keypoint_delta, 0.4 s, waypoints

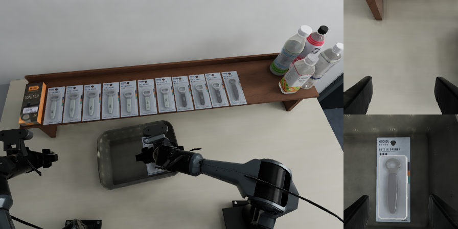R -36 784 247, -16 91 37, 97 7 23, 66. L -409 699 200, -5 90 43, 99 0 13, 67. Camera 902, 2 89 45, 100 -2 0

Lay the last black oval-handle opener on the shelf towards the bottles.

R482504490494499500503499503 L500500500504500501495500500
